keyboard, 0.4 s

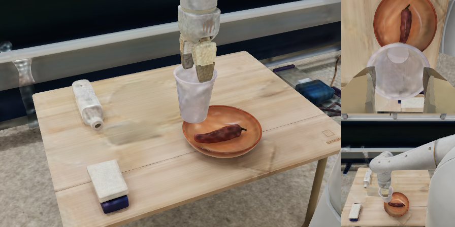R 60 443 793, 0 100 0, 42 0 -91, 79. Camera 665, 0 58 82, 100 0 0

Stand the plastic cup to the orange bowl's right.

> d101 f5 w31 x2
